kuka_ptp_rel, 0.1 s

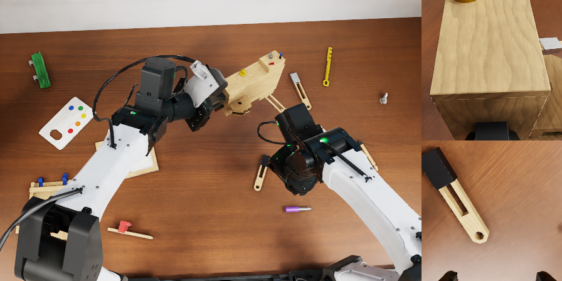R joints 21 82 58 -59 -3 71, 242 -147 112, 11 10 -99, -76 -63 -15, 40. L joints -20 98 69 -10 34 25, 403 -2 195, 40 -75 -52, -88 -48 1, 14. Camera 27 32 896, 37 -2 -93, -5 -100 0

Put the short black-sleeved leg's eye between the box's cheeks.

R: PTP_REL {A1 0.69, A2 2.59, A3 2.04, A4 -0.44, A5 0.41, A6 -3.03}
R: GRIP(39.9)
L: GRIP(0.0)
